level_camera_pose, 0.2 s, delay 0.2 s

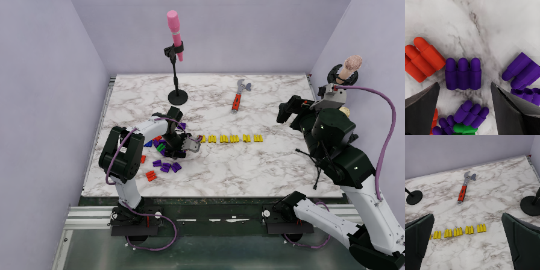R 291 544 420, 3 15 99, 98 18 -6, 87. L -110 926 453, 37 92 -9, -25 1 -97, 63. Camera 947, 0 86 51, 100 0 0
R573636355503515599598518494087 L472731363537592491475501403063

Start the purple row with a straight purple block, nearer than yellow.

L473732363537593491474501403062
